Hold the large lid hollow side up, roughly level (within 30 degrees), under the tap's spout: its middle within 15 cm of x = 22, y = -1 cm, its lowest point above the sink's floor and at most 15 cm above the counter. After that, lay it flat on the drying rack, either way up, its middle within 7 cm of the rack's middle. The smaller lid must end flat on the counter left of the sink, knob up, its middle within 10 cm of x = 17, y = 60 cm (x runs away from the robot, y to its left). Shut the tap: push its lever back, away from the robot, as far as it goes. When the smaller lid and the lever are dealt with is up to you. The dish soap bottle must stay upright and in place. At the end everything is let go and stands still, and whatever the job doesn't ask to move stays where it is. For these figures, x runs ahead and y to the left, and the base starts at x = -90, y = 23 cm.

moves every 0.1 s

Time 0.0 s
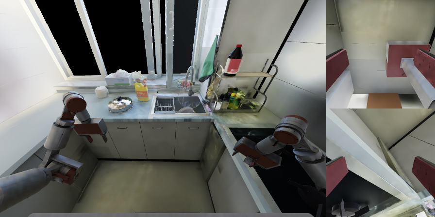C536 R608653332502597525426484566084e660626275 L395634355502600500600498500084e368620310 E500536

B505499499
L498498501 B509498501
L498498501 B514496502
B517495502
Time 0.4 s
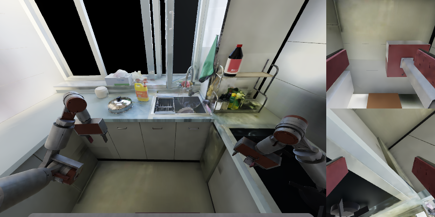C535 R608652335502597525426484565084e661626278 L395633356503600499600497500084e369619312 E500536

B519495502
B519495503
B519495503
B519495504
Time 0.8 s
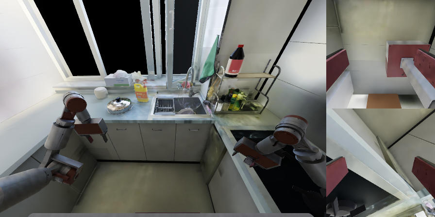C535 R610654331502597525427484566084e662627274 L397635356503600500600497499084e370621311 E500536

B519495504
B519495504
B519495504
B519495503
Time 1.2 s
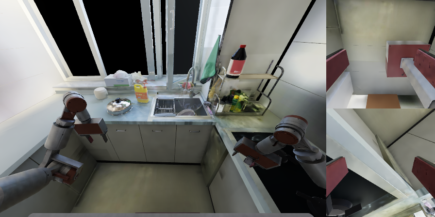C535 R604652334502597525426484565084e657626277 L391633355503600500600497501084e365619310 E500536

B519495503
B519494504
B519494504
B519494504
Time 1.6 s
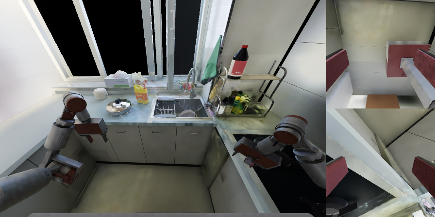C535 R610652338502597525426484565084e662625281 L397633360503600500600497500084e370619315 E500536

B519495504
B519495504
B519495504
B519495504
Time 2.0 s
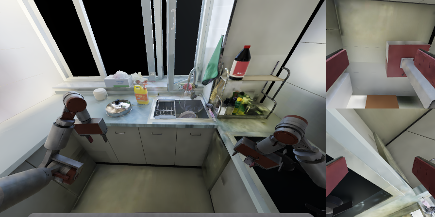C534 R610651335502597525426484566084e662624278 L397632359503600500600497500084e370618314 E500536

B519495503
B519495503
B519495504
B519495504
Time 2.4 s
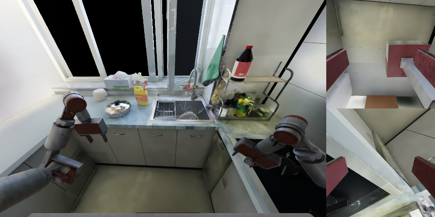C535 R608652337502597525427484566084e660625279 L395633360503600500600497500084e368619316 E500536

B519495504
B519495504
B519494503
B519494503
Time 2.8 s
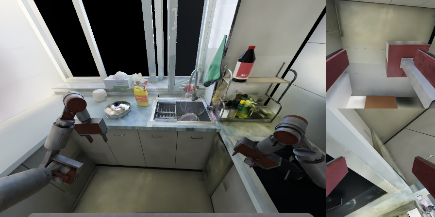C535 R605652336502597525426484566084e657625278 L392633359503600500600497500084e365619314 E500536

B519494504
B519495504
B519495504
B519495504
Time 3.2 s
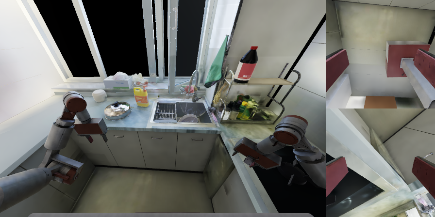C534 R614648341501597525424484564084e667621285 L400629358503600500600497503084e374615312 E500536

B519495503
B519495504
B519495503
B519495504
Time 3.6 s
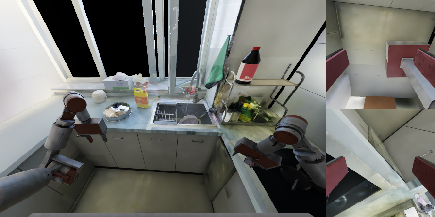C535 R609656335502597525425484565084e662629279 L395637355503600500600497501084e369623310 E500536

B519495504
B519494504
B519494504
B518494504
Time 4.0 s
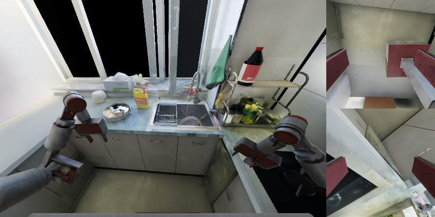C535 R609653334502597525426484565084e661626277 L395634356503600500600497501084e369620311 E500536

B518495503
B519495503
B519495504
B519495504
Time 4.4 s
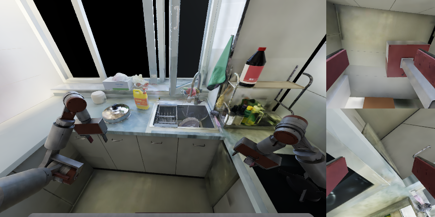C535 R608652333502597525426484566084e661626275 L395633356503600500600497500084e369619311 E500536

B519495504
B519495504
B519495503
B519495504
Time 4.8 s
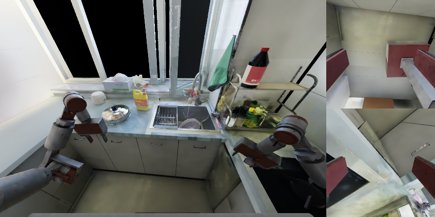C536 R608656330502597525426484566084e660630273 L395637353503600500600497500084e368623309 E500536

B519494504
B519494504
B519494504
B519495503
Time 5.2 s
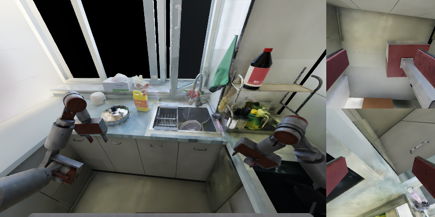C535 R610651334502597525426484566084e663624277 L397632357503600500600497500084e370618312 E500536

B519495503
B519495504
B519495504
B519495504
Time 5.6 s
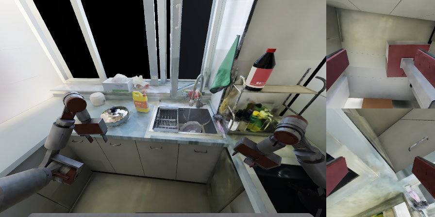C535 R610650332502597525426484566084e662623275 L397631356503600500600497500084e370617311 E500536

B519495504
B519495504
B518494503
B518494503
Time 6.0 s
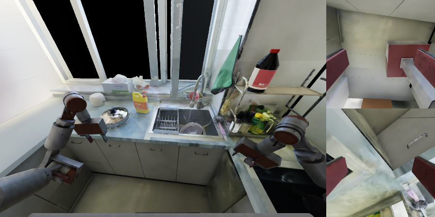C535 R609655337502597525425484565084e662628281 L396636358503600500600497501084e369622313 E500536

B519494503
B519495504
B519495504
B519495504
